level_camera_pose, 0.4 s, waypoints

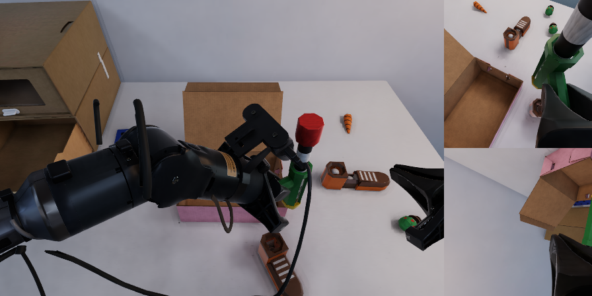R 244 306 210, -37 42 83, -82 27 -51, 0. L 78 349 220, 65 70 31, 45 -2 -89, 17. Camera 575, -1 76 65, 100 1 0
R561577302463542583418527449000 L520587305565570531545498411017

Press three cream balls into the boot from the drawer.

R554571298456544579424529442000 L508585294567561542554498416002
